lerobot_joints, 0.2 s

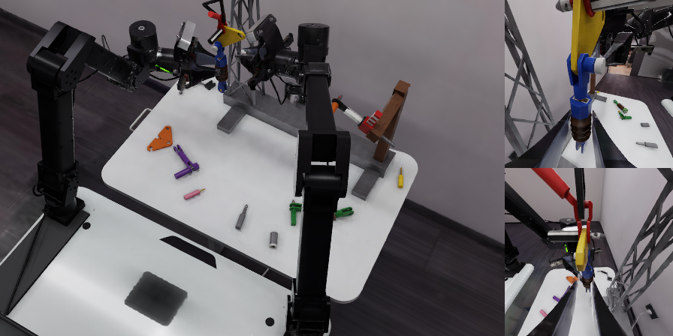R joints 28 117 102 -15 -56 -26, 416 67 327, 5 96 -28, 100 -5 0, 19. L joints -2 106 51 55 68 0, 418 132 259, 35 -94 -1, -94 -35 3, 31. Camera -399 -397 1233, 51 27 -82, 48 -88 0
{"right_j1.pos": 27.7, "right_j2.pos": 116.7, "right_j3.pos": 101.7, "right_j4.pos": -15.0, "right_j5.pos": -55.7, "right_j6.pos": -26.3, "right_grip.pos": 22, "left_j1.pos": -1.6, "left_j2.pos": 105.9, "left_j3.pos": 50.9, "left_j4.pos": 55.3, "left_j5.pos": 68.0, "left_j6.pos": 0.4, "left_grip.pos": 35}

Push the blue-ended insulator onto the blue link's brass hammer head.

{"right_j1.pos": 27.7, "right_j2.pos": 116.7, "right_j3.pos": 101.6, "right_j4.pos": -14.9, "right_j5.pos": -55.7, "right_j6.pos": -26.3, "right_grip.pos": 23, "left_j1.pos": -1.7, "left_j2.pos": 106.3, "left_j3.pos": 50.8, "left_j4.pos": 55.4, "left_j5.pos": 67.8, "left_j6.pos": 0.2, "left_grip.pos": 0}
